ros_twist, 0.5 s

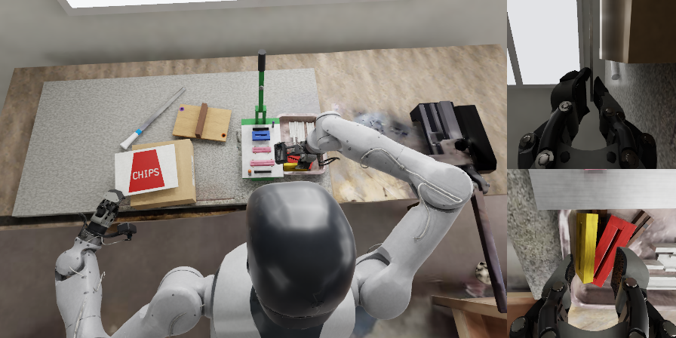R 423 -121 58, 1 26 -97, 100 -2 0, 45. L 326 515 91, 90 -43 -2, -2 1 -100, 3. Camera 57 57 1015, 34 -1 -94, -6 -100 -1

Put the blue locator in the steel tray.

right_twist: {linear: {x: 0.007, y: -0.009, z: 0.063}, angular: {x: 0.00, y: 0.00, z: -0.01}}
right_gripper: {position: 0.048}
left_twist: {linear: {x: 0.001, y: 0.000, z: 0.003}, angular: {x: 0.00, y: -0.01, z: 0.00}}
left_gripper: {position: 0.000}
